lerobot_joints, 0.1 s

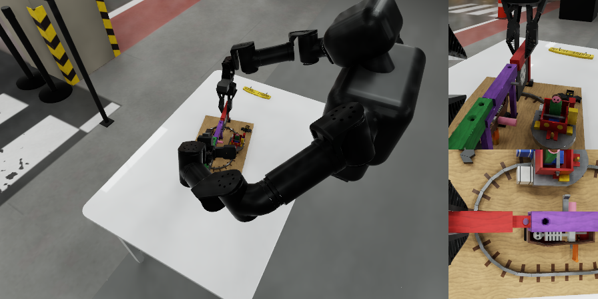R joints -66 -27 76 -55 6 9 73, 552 -143 126, -8 25 -96, 96 27 -1, 20. L joints -62 54 -87 -80 -32 -34 -1, 491 86 201, 32 -80 -50, -24 44 -86, 34. Camera 49 745 1082, 31 -55 -78, -87 -50 0
{"right_j1.pos": -66.0, "right_j2.pos": -27.3, "right_j3.pos": 75.9, "right_j4.pos": -54.6, "right_j5.pos": 5.5, "right_j6.pos": 9.0, "right_j7.pos": 73.2, "right_grip.pos": 20, "left_j1.pos": -62.3, "left_j2.pos": 54.1, "left_j3.pos": -87.4, "left_j4.pos": -80.2, "left_j5.pos": -31.6, "left_j6.pos": -33.5, "left_j7.pos": -1.3, "left_grip.pos": 34}

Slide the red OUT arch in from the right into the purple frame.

{"right_j1.pos": -65.9, "right_j2.pos": -27.4, "right_j3.pos": 75.9, "right_j4.pos": -54.9, "right_j5.pos": 5.5, "right_j6.pos": 8.9, "right_j7.pos": 73.2, "right_grip.pos": 0, "left_j1.pos": -62.3, "left_j2.pos": 54.1, "left_j3.pos": -87.4, "left_j4.pos": -80.2, "left_j5.pos": -31.6, "left_j6.pos": -33.5, "left_j7.pos": -1.3, "left_grip.pos": 35}
